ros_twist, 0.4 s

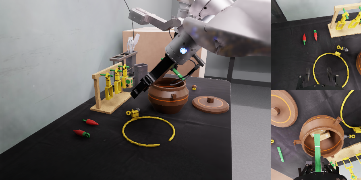R 466 -16 174, 21 -13 -97, 49 87 -2, 13. L 480 249 172, 66 -7 -75, -10 -100 0, 49. Camera 275 695 364, 42 -83 -37, -90 -44 -2

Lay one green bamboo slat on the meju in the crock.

right_twist: {linear: {x: 0.031, y: 0.011, z: 0.001}, angular: {x: -0.02, y: -0.07, z: -0.09}}
right_gripper: {position: 0.000}
left_twist: {linear: {x: 0.000, y: 0.000, z: 0.000}, angular: {x: 0.00, y: 0.00, z: 0.00}}
left_gripper: {position: 0.049}
